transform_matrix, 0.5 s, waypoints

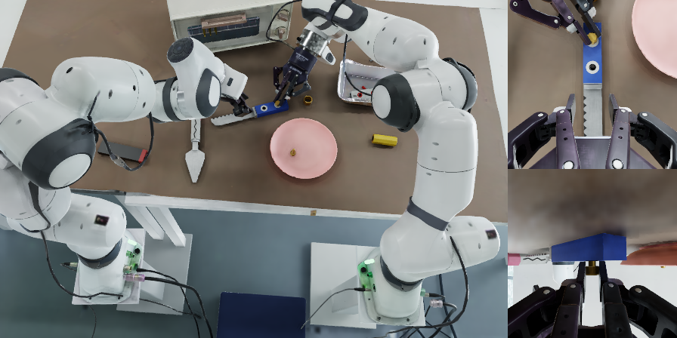R 460 -53 29, -76 45 -48, -51 -86 1, 15. L 419 46 60, 16 -42 -89, -94 -34 -1, 43. Camera -223 -1 1111, 38 1 -92, 7 -100 2
right matrix: 0.402 -0.515 -0.757 0.460 -0.256 -0.857 0.447 -0.053 -0.879 0.015 -0.476 0.029; gripper: 0.015
left matrix: 0.296 -0.942 0.160 0.419 -0.843 -0.337 -0.420 0.046 0.449 -0.010 -0.893 0.060; gripper: 0.043

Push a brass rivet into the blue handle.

right matrix: 0.396 -0.514 -0.761 0.459 -0.256 -0.858 0.445 -0.053 -0.882 0.019 -0.472 0.031; gripper: 0.000
left matrix: 0.296 -0.942 0.160 0.419 -0.843 -0.336 -0.420 0.045 0.449 -0.011 -0.893 0.061; gripper: 0.044
